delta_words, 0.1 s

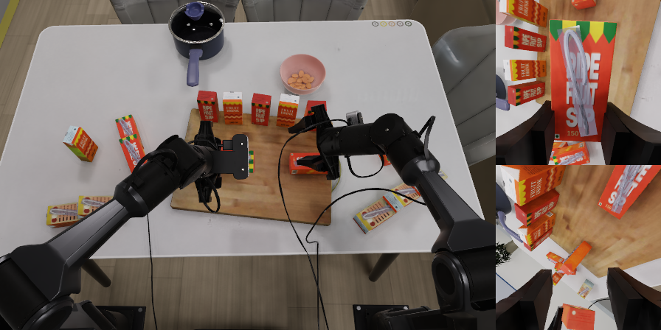R 110 685 372, -62 72 31, 25 56 -79, 55. L -72 674 328, 15 89 43, -2 44 -90, 41. Camera 863, 0 90 43, 100 0 0

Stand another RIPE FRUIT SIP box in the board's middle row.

R left 88 up 17 near 27 tipnear 17 cw 2 tipleft 17 close 1 L left 78 up 32 near 14 tipaway 20 ccw 2 tipleft 12 close 6
